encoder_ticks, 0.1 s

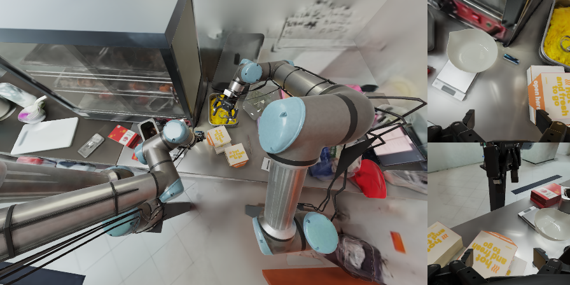R joints 99 -50 74 -75 -59 33, 514 5 200, -61 42 -67, 57 82 0, 88. L joints 32 -99 140 -140 -77 98, 360 143 193, 27 0 -96, 41 -90 12, 88. Camera 80 -1 866, 39 5 -92, 5 -100 -3
3175,1478,2894,1192,1373,2419,88,2416,921,3642,459,1172,3163,88

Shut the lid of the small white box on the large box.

done
